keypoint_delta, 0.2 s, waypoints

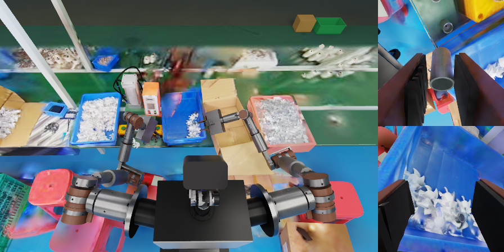R 85 1120 736, -82 57 9, -22 -45 86, 44. L -201 1131 670, 38 92 14, 34 -27 90, 19. Camera 1273, 0 84 55, 100 -1 0

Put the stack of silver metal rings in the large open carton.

R457515505490489504491485491 L527491507510493495505494529
